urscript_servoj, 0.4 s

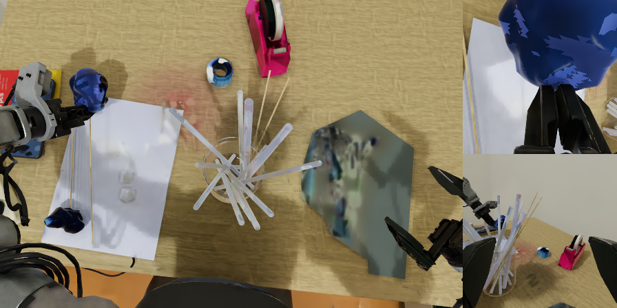R joints 7 -44 -47 -14 59 13 77, 212 -227 269, 58 81 10, 81 -58 7, 82. L joints -56 74 -27 41 -89 71 -18, 321 279 88, 48 -41 -78, 13 -84 53, 2. Camera 149 19 701, 20 -1 -98, 12 -99 4
servoj([0.1282, -0.7752, -0.8123, -0.2490, 1.0317, 0.2320, 1.3440]) # right
rq_move(0) # right
servoj([-0.9711, 1.3002, -0.4679, 0.7090, -1.5500, 1.2386, -0.3087]) # left
rq_move(248) # left

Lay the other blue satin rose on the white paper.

servoj([-0.8671, 1.3067, -0.4693, 0.6867, -1.5709, 1.1895, -0.3077]) # left
rq_move(255) # left
